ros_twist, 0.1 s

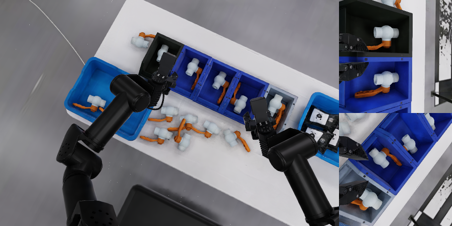R 575 -52 123, 50 18 -84, 61 -76 20, 48. L 587 308 67, 57 1 -82, 2 -100 0, 23. Camera 210 125 1410, 17 8 -98, 45 -89 0

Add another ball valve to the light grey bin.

right_twist: {linear: {x: -0.125, y: 0.075, z: 0.001}, angular: {x: -0.17, y: 0.17, z: 0.66}}
right_gripper: {position: 0.049}
left_twist: {linear: {x: 0.000, y: 0.000, z: 0.000}, angular: {x: 0.00, y: 0.00, z: 0.00}}
left_gripper: {position: 0.000}
